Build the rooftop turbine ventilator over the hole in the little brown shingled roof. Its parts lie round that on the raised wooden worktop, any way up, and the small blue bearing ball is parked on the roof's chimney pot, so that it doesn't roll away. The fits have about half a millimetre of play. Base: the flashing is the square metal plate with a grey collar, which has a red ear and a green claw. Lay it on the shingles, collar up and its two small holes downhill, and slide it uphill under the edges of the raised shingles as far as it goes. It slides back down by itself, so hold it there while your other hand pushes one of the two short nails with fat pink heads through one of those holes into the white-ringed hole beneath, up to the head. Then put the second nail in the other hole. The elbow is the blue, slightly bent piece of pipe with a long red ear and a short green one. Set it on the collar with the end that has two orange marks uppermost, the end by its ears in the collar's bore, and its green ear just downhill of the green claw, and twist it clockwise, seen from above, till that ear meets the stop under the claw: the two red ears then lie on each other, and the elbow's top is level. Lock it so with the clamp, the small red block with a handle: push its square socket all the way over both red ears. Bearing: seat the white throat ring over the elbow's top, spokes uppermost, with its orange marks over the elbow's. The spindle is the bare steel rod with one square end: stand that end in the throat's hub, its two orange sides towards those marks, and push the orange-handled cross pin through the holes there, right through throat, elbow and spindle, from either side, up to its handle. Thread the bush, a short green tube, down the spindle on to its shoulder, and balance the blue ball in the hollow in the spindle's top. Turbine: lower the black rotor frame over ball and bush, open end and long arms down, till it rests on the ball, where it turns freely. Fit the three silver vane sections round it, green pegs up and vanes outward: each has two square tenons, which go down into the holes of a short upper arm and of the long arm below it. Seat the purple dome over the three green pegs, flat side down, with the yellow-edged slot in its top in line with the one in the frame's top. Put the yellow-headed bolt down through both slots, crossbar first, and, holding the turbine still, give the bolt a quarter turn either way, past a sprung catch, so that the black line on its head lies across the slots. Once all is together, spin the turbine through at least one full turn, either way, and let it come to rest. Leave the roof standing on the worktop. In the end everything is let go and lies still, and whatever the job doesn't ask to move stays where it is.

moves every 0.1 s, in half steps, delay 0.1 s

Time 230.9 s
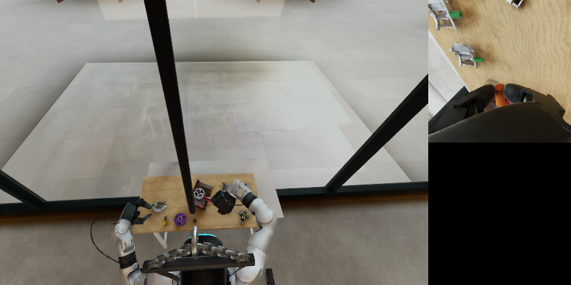C549 R511726351487588546470541414012e550678315 L430718333585546526478486597020e429720270

hold
R503492498493508511492
R505482493486516521492
R505474491481522531492
R502474486478522533492
R503474488478522533492e518490488
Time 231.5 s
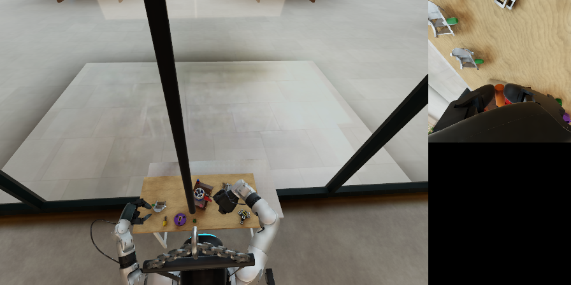C549 R513722351481589541457530415012e552678313 L430718333585546526478486597020e429720270

R503472488476522534492e517488489
R503474488476522534492
R503476488476522534492
R503474488478522533492
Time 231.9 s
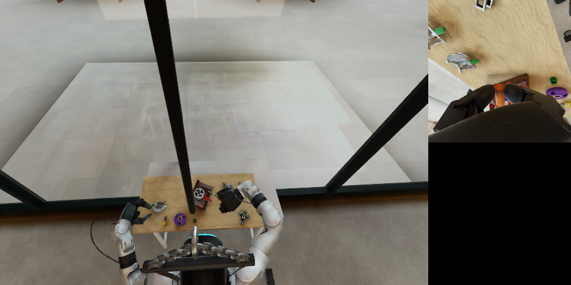C549 R514718349469589534442510419012e556677311 L430718333585546526478486597020e429720270

R503472488478522533492
R502470486477520536492
R502472486477520536492
R498480491484512525492
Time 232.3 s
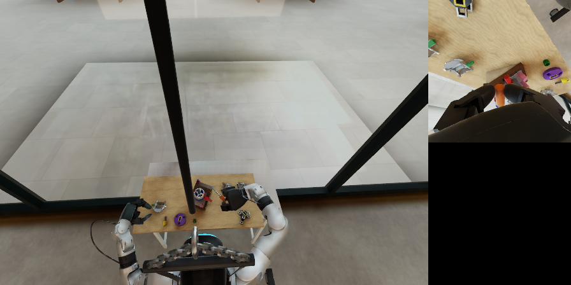C549 R516714347457586528432490428012e559678308 L430718333585546526478486597020e429720270

R495488494493506513492
R495494497497502505492
R495498497
R496498498
